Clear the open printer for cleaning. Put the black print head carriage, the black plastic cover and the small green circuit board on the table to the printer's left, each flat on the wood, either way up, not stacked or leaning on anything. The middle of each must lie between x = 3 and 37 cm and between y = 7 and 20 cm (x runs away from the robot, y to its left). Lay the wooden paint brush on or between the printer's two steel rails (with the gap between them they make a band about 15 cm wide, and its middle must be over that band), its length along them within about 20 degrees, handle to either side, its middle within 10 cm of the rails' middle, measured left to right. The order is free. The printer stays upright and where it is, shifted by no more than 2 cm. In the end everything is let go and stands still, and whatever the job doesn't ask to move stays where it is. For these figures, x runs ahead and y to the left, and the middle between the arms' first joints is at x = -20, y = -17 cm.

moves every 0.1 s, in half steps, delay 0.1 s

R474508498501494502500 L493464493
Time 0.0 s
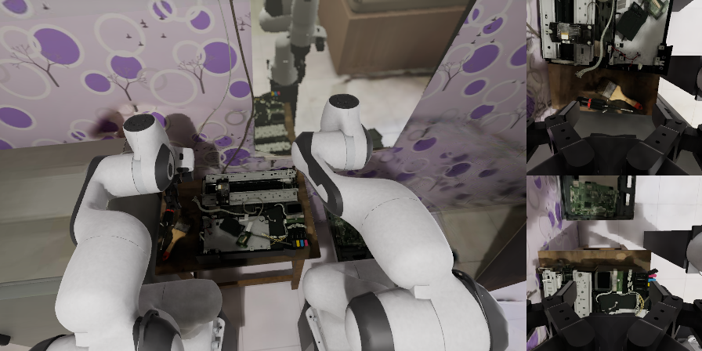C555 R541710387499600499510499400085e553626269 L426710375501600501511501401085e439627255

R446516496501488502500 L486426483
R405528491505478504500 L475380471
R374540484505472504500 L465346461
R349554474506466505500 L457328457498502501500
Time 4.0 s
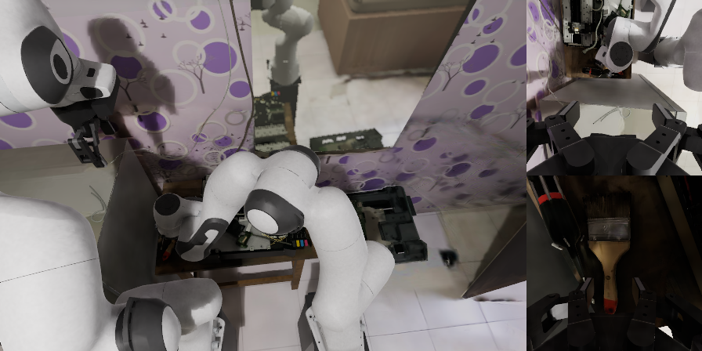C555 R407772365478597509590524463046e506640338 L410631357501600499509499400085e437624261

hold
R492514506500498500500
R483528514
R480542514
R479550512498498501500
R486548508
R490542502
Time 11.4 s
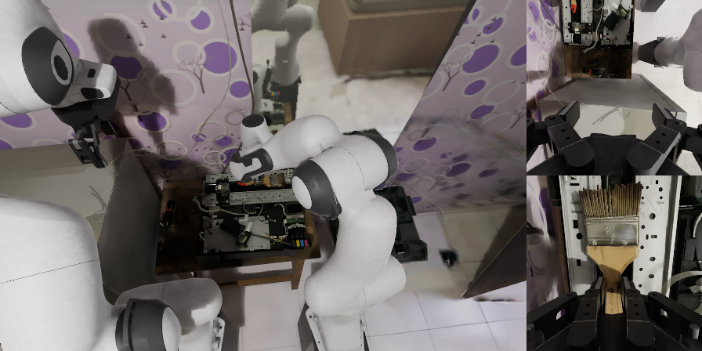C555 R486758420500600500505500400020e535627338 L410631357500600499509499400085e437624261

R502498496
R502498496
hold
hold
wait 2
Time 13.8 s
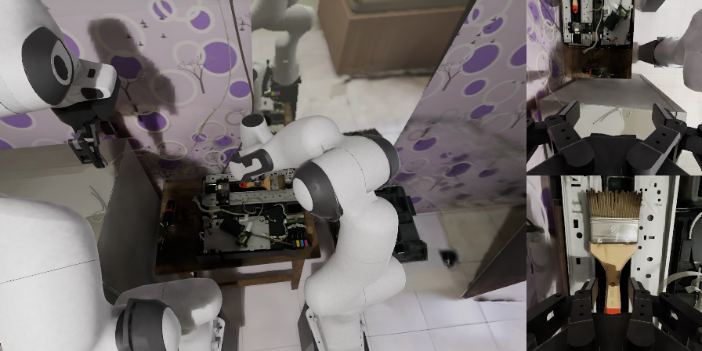C555 R486755419500600501510501400039e536626335 L410631357500600499509499400085e437624261

R468452444498412501534
R445462453498404501525
R423478474497400502517
R411492489496400501509
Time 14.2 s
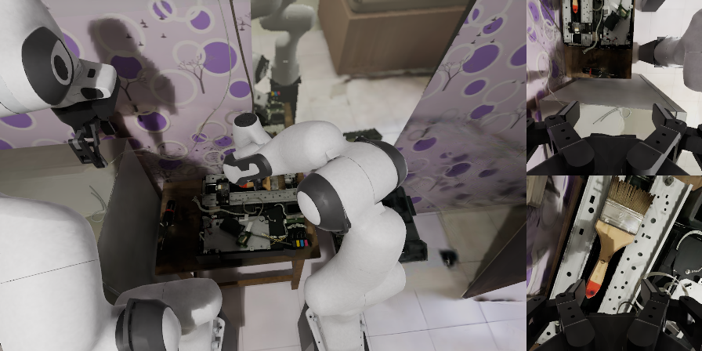C555 R480748413500600502549501413070e536623329 L410631357500600499509499400085e437624261

R404500506496400501500
R399506520496398501500
R396516529497398500500
R395526535496398498500
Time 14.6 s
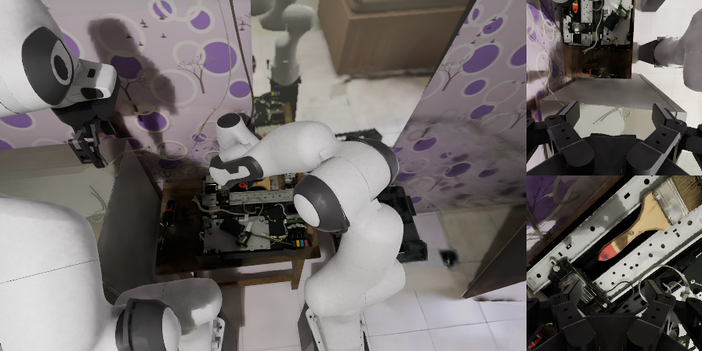C555 R467746411500600502585501447075e534625331 L410631357500600499509499400085e437624261

R403540532494402499500
R410550532494408499500
R437554525494428499500
R459554519494448499500
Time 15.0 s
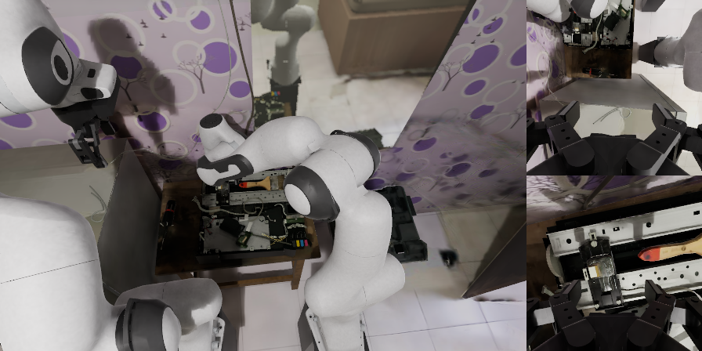C555 R454749414500600501600500491075e529629339 L410631357500600499509499400085e437624261

R478540513497468500500
R486526512497482500500
R486514512498488501500
R486508512500492503500
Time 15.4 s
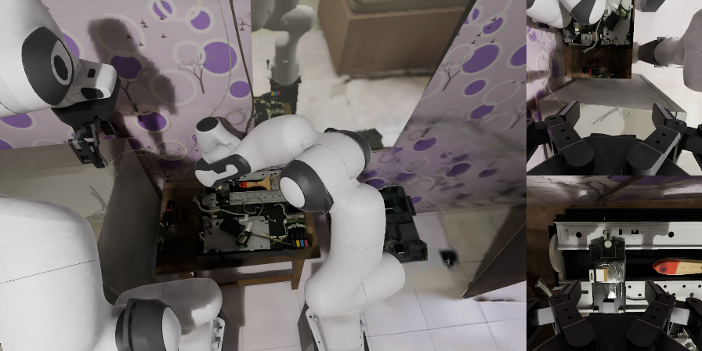C555 R452754414501600500600499506075e527632344 L410631357500600499509499400085e437624261

R488508511501492502500
R490508510498494501500
R490510510
R492508506
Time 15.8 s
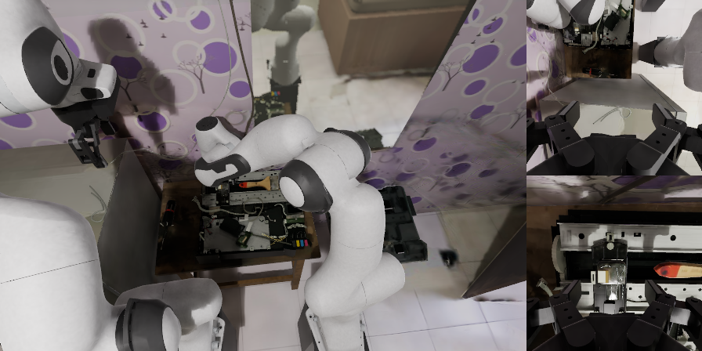C555 R451754415500600500600500508075e527633345 L410631357500600499509499400085e437624261

R495506503
hold
hold
hold
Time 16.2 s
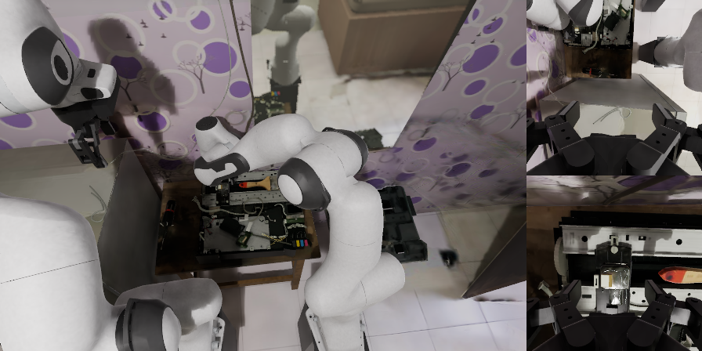C555 R450755416500600499600501509075e527634346 L410631357500600499509499400085e437624261

R503496498
R503498498
R503498498
R504498499
R504498499
R504498499
R504498499
R504498499
R503496500
R503496500
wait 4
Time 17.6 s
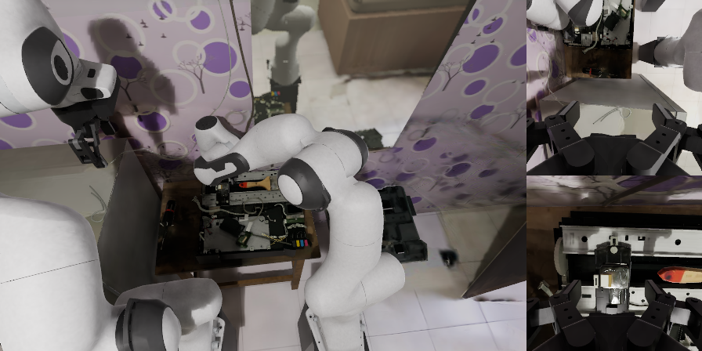C555 R450755416500600499600500509075e527634346 L410631357500600499509499400085e437624261

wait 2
R496518501
R493534505503504500500
R493548505
R491558504
R491560501
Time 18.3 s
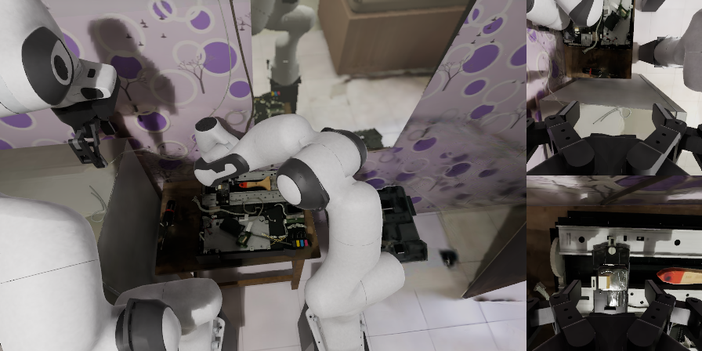C555 R451757416501600499600499509075e526635347 L410631357500600499509499400085e437624261

R493556500
R493540500
R491526501
R490516502
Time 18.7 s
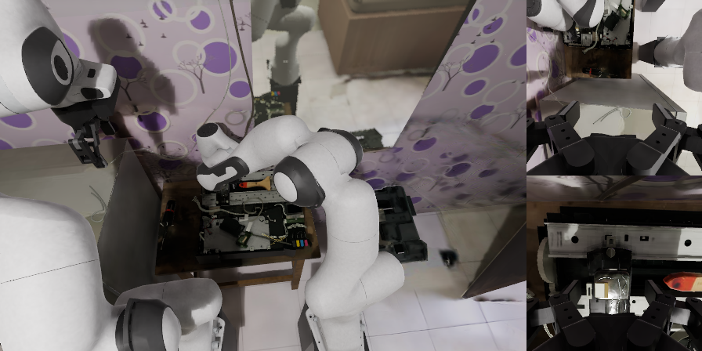C555 R451763415501600499600499509075e525637349 L410631357500600499509499400085e437624261

R490512502
R490512502502504503460
R494512502502502503460
R496510501500502503460
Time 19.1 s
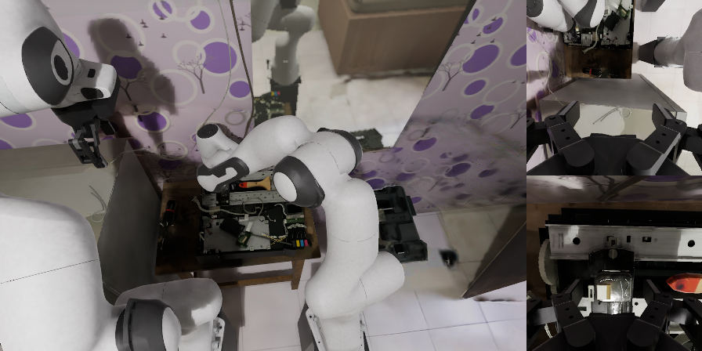C555 R450764416501600500600500508067e525637350 L410631357500600499509499400085e437624261

R498506501500502500460
R500502500500500500460
R501500502500500500460
R501500502500500500460
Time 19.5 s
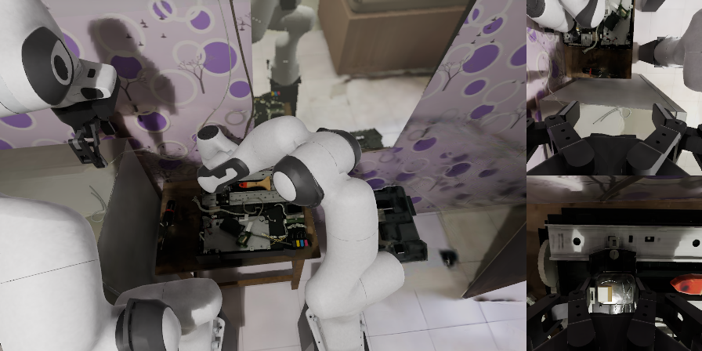C555 R450765416500600500600500507046e524637350 L410631357500600499509499400085e437624261

R501500502500500500460
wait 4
R503476498
R507452493
R507420475500526500490
R505388455498550501490
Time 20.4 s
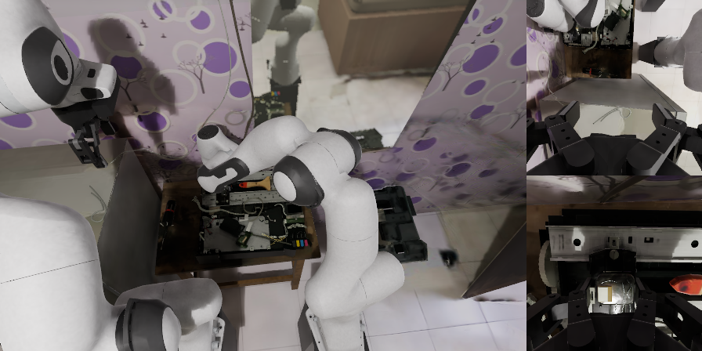C555 R450764416500600500600500506046e525637349 L410631357500600499509499400085e437624261

R474378445497576500490
R444378442497592500490
R403410463496600498490
R373440489494604499490
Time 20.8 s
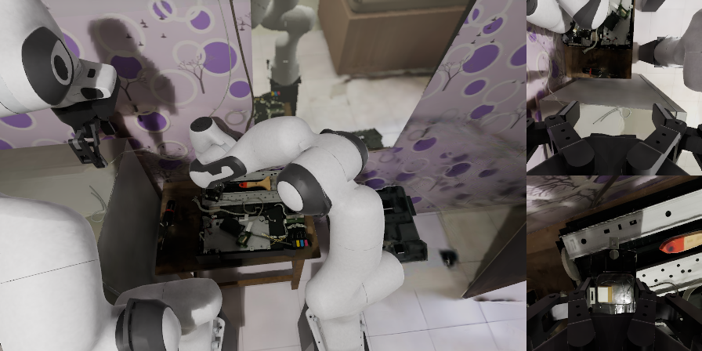C555 R445750412499600502595501469046e525632343 L410631357500600499509499400085e437624261

R358480517493606500490
R351510539493606500490
R357550547493606500490
R363576548493606500490
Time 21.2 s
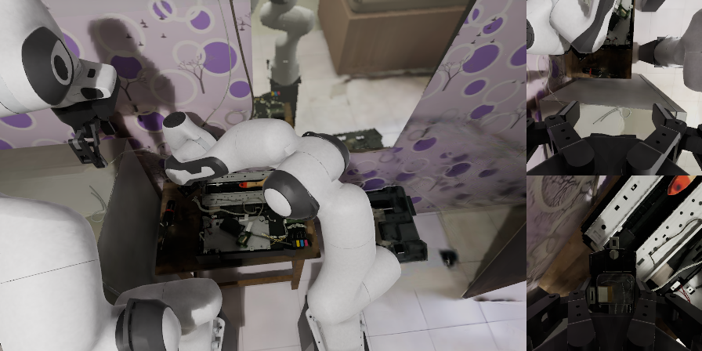C555 R427744413499600503566503425046e516637344 L410631357500600499509499400085e437624261

R386602539493606500490
R405618532493606500490
R432616521493598500490
R449608514494590502490
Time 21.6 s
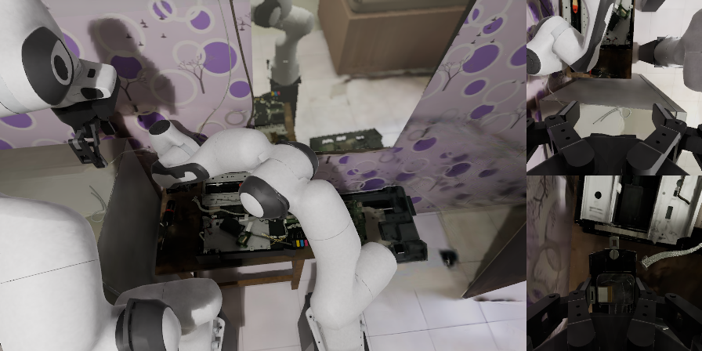C555 R414760418500600502518502402046e503652351 L410631357500600499509499400085e437624261

R461582510497562502490
R469560505498536504490
R474536501498518504490
R477520499496510505490
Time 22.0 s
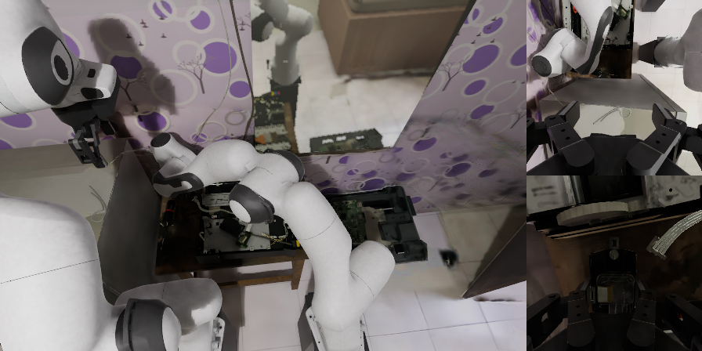C555 R411776419502600502487502401046e497663353 L410631357500600499509499400085e437624261

R480510497496506505490
R483504497498504504490
R484498494
R484494494
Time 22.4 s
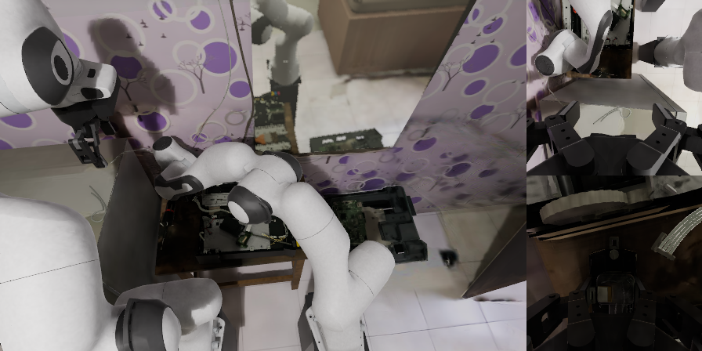C555 R411780419502600501484502401046e496665354 L410631357500600499509499400085e437624261

R484490494
R484488494
R484488494
R485490496
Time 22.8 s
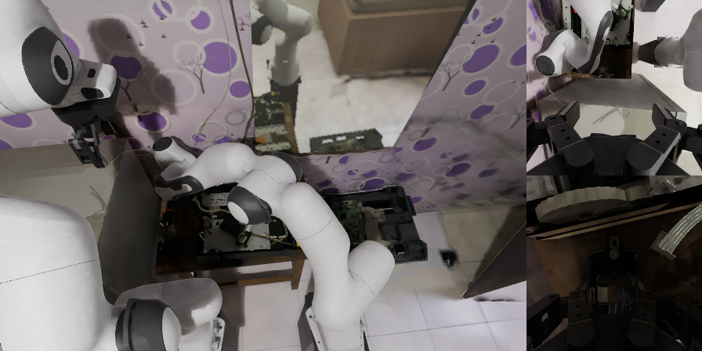C555 R410780419501600501484502401046e495665354 L410631357500600499509499400085e437624261

R490492497
R496496498
hold
R504500499
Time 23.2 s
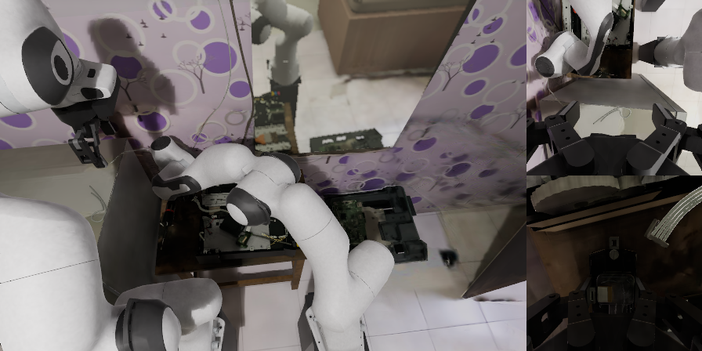C555 R408779419500600501483501402046e495665353 L410631357500600499509499400085e437624261

R504500499
hold
hold
hold
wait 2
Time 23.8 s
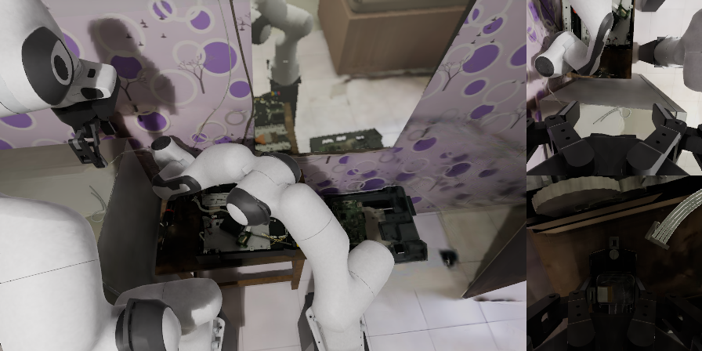C555 R409779418500600501483501401046e495665353 L410631357500600499509499400085e437624261

hold
hold
R500500500498498501515
R500500500498500501515
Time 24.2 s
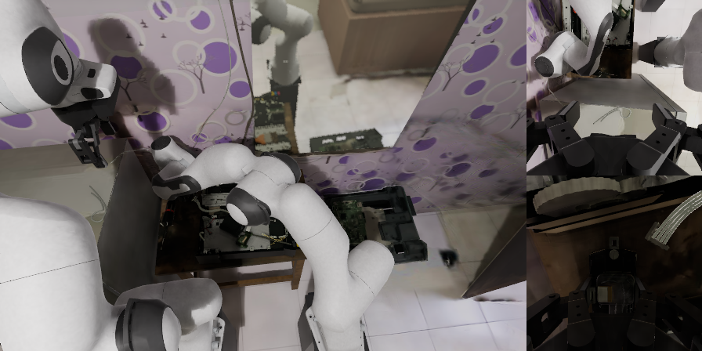C555 R409779418500600501484501401046e495665353 L410631357500600499509499400085e437624261

R500500500498500501515
R501500502500500500509
hold
hold
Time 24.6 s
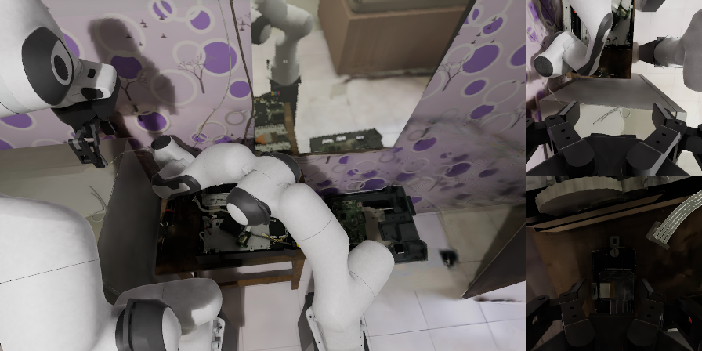C555 R409779419500600500484500401061e495665353 L410631357500600499509499400085e437624261

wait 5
R505482497
R508462494
R511428492500504500514
R513396491500506500514
R530366476500512500510
R547350459500516500500
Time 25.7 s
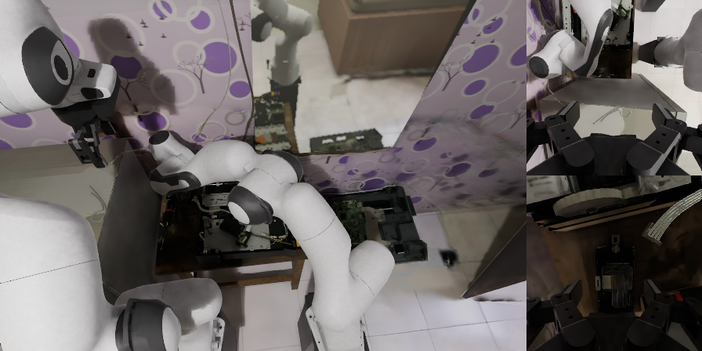C555 R408771419500600500483500401074e497661352 L410631357500600499509499400085e437624261

R579364432499520498500
R605384409499522498500
R630422389499524498500
R644454379499526498500
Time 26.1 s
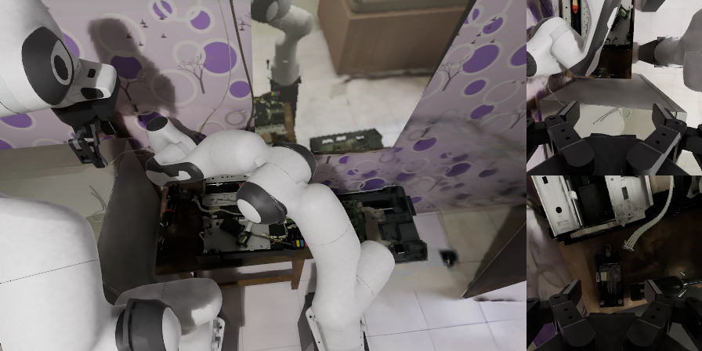C555 R415752414499600500478500402074e504647346 L410631357500600499509499400085e437624261

R651478374502526499500
R654490372503526500500
R654494372504526502500
R655492373503526505500
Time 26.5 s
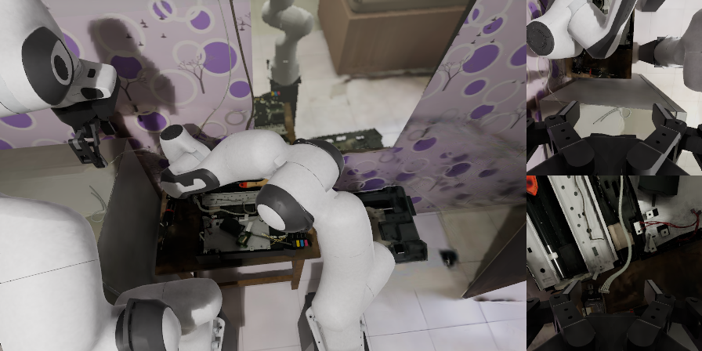C555 R433749398502600498470499405074e516632334 L410631357500600499509499400085e437624261

R647492382505526507500
R640494389506526505500
R620500406506524505500
R600508420506520505500
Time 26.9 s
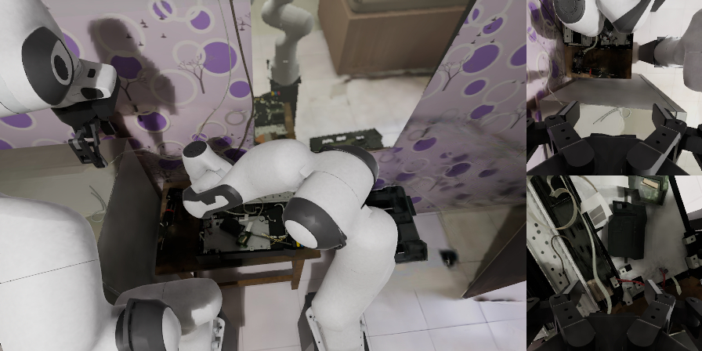C555 R451749382503600498462499408074e528624323 L410631357500600499509499400085e437624261

R572516442506518505500
R553522460505514507500
R533516477505512507500
R518508487505512507500
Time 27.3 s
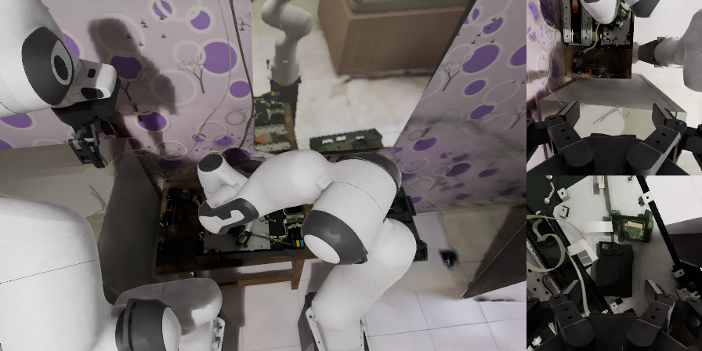C555 R461752374502600499458500409074e534621316 L410631357500600499509499400085e437624261

R510500493505510507500
R507494495503510505500
R507494495503510505500
R507494495503510505500
